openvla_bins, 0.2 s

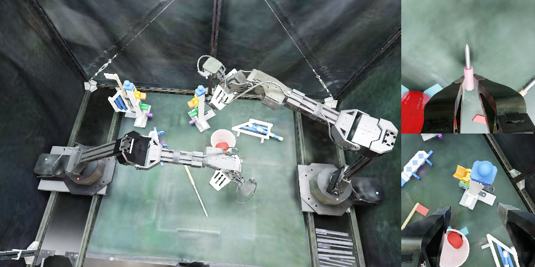R 37 -134 845, -50 7 87, 52 -77 36, 60. L 81 171 971, -12 33 94, -65 69 -33, 10. Camera 984, 1 -42 -91

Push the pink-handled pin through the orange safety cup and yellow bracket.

128 128 128 128 128 128 255 128 128 128 127 128 129 0
